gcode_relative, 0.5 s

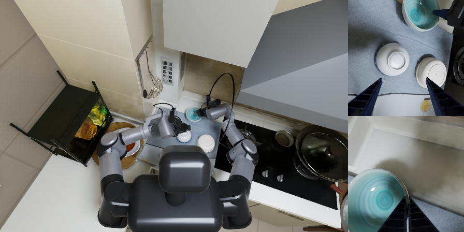R 606 -201 61, 52 18 -83, 5 -98 -19, 5. L 436 -60 143, 35 -37 -86, 1 -92 40, 77. Camera -93 18 1225, 51 -2 -86, -1 -100 2

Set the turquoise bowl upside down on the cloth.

T1 G91 G1 X-55.5 Y26.6 Z41.3 A31.0 B-0.2 C-4.5 S0.0
T2 G91 G1 X-13.8 Y19.3 Z57.1 A-35.3 B14.9 C2.7 S77.5
